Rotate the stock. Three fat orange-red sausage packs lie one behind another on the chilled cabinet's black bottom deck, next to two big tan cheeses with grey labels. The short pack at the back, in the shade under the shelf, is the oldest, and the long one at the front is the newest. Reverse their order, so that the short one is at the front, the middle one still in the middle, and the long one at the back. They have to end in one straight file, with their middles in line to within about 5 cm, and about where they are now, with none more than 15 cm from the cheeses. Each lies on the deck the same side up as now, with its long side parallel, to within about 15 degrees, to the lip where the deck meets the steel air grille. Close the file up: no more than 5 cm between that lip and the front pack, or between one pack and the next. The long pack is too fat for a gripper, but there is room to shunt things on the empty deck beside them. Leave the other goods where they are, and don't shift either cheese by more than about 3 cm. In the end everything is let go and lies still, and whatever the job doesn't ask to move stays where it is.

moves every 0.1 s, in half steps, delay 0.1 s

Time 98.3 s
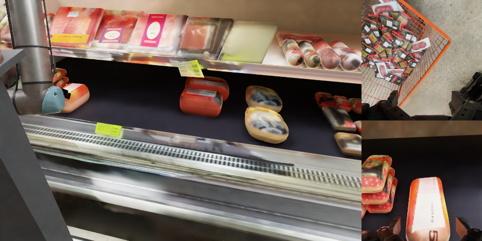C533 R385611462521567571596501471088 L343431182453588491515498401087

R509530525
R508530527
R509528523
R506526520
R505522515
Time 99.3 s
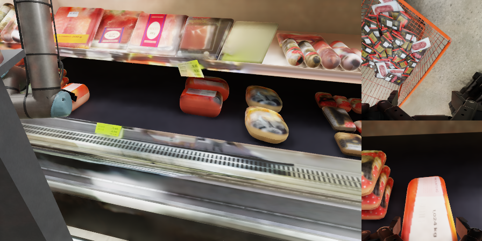C533 R387617468521567571596500471088 L343431182453588491515498401087

R500504498
R500504498500500500460
R500504498498500500460
R500504498500500500460
R500504498500500500460
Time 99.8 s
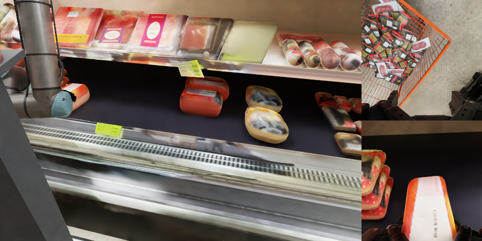C533 R386618468521567571596500471070 L343431182453588491515498401087

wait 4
R499492496
R498480491
R498472483
R499464477
R498458473
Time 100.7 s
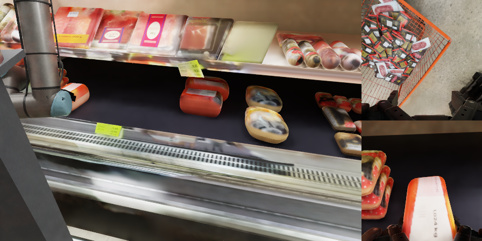C533 R386616467521567571596500471070 L343431182453588491515498401087

R499456471
R499456469
R499456469
R498456467
R498464473
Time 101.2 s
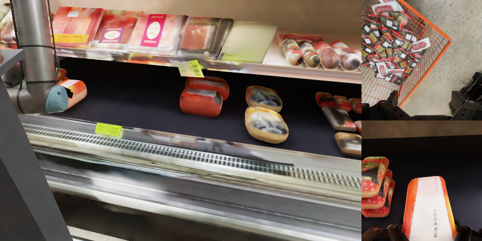C533 R386611464521567571596500471070 L343431182453588491515498401087

R498474481
R499484487
R499490494
R499494496
R499494498
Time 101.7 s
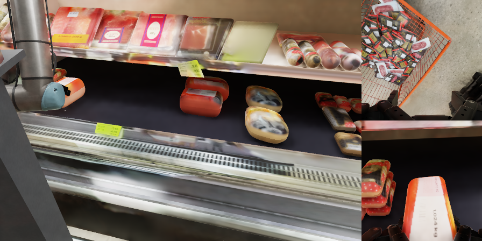C533 R386607461521567571596500471070 L343431182453588491515498401087

R500496498
hold
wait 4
R518502504498506500490
R569506512498522500490
R645510519496546501490
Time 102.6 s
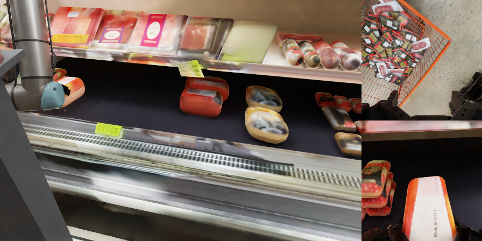C533 R387607460522567571596500470070 L343431182453588491515498401087

R736516520495574503490
R710514516497566503490
R773516500497586503490
R709512495500566502490
R774512469498586501490
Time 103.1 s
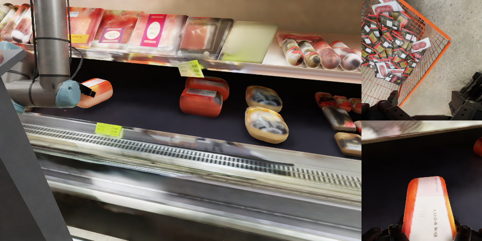C533 R415609462542569559582500442070 L343431182453588491515498401087

R712510469500566502490
R776510435500588500490
R713508443500570500490
R767506402500590498490
R704504418500570498490
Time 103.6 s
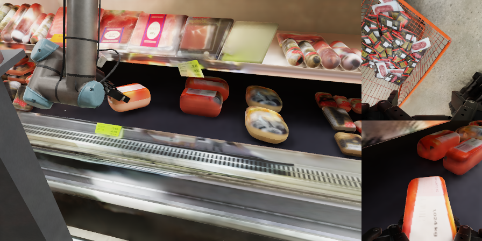C533 R452610456561569538553500415070 L343431182453588491515498401087

R744502378500586498490
R683502401500566498490
R708500366501578496490
R709498345499582496490
R665498372499566496490
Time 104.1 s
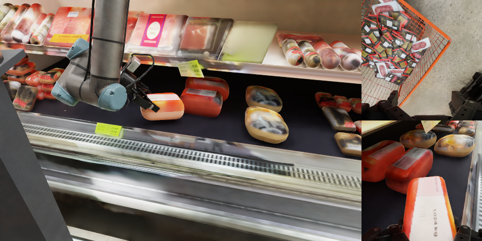C533 R484611440572569511515500401070 L343431182453588491515498401087

R651498371499562496490
R612498397499548496490
R577498425501534496490
R548498454500520498490
R526498475500512498490
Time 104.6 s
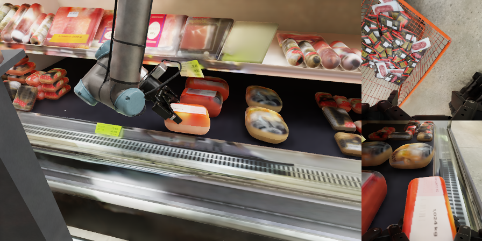C533 R505610422573567489486500401070 L343431182453588491515498401087

R515500489
R509500496
R506500499
R504500501
hold
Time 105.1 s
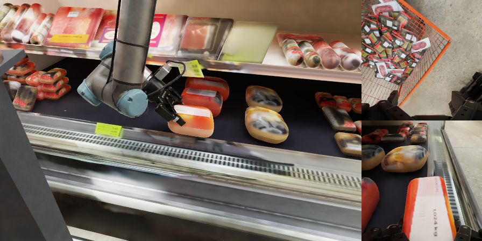C533 R507610420573567486482500402070 L343431182453588491515498401087

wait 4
R499504512
R498508524
R500512535
R500512535
R502514537
R501514539
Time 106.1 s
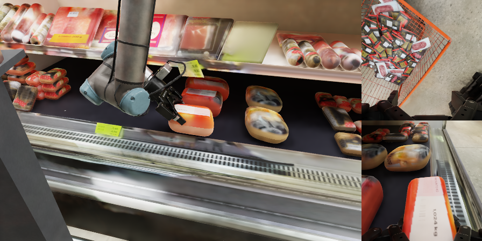C533 R507611423573567486482500402070 L343431182453588491515498401087

R503516542
R502514537
R501516539
R501516539
R501518541
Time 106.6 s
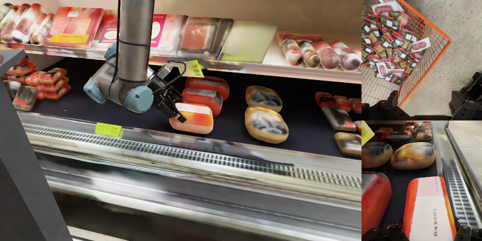C533 R508613429573567486482500402070 L343431182453588491515498401087

R499520531
R499522522
R499522512
R499522506
R498518501500500500519
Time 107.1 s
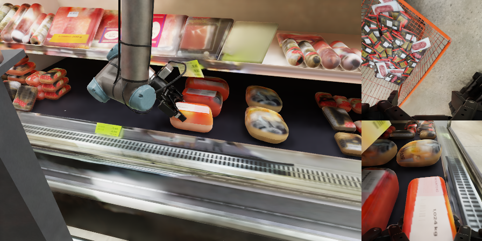C533 R508616434573567486482500402070 L343431182453588491515498401087

R498514500500500500519
R499508498500500500519
R499506498500500500519
R499504498500500502514
R497506497
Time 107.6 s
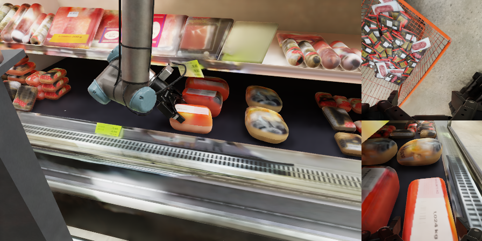C533 R508617435573567487482500402088 L343431182453588491515498401087

R497506497
R497504497
R499502498
hold
hold
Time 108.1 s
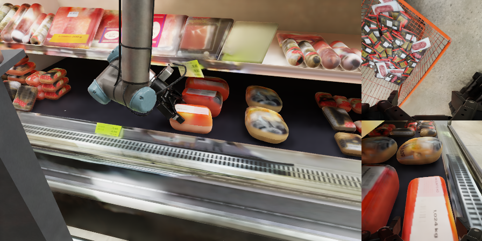C533 R508618434573567486482500402088 L343431182453588491515498401087

hold
R492490498
R485480501
R479472503
R474464506
R476466507
R474466506
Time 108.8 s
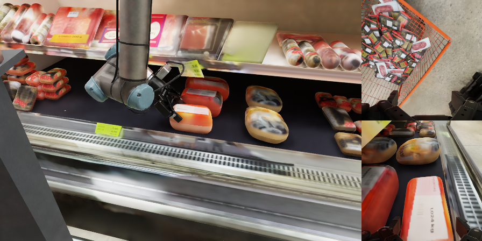C533 R505615434572567486482500402088 L343431182453588491515498401087

R474464506
R472462506
R470460505
R474464506
R481474504
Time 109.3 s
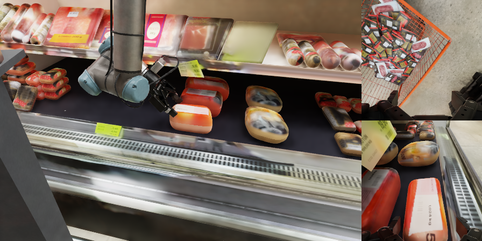C533 R501611434572567486482500402088 L343431182453588491515498401087

R489482504
R495488503
R497492503
R499494504
R501496504
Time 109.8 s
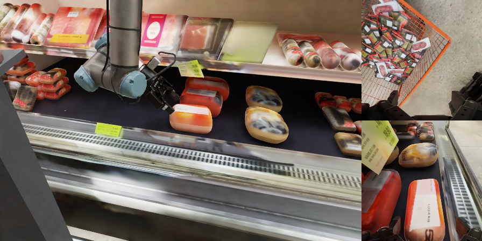C533 R499608435573567486482500402088 L343431182453588491515498401087

hold
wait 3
R499502498500498500500
R491502494500494500500
R480500487502486500500
R467500476502478500500
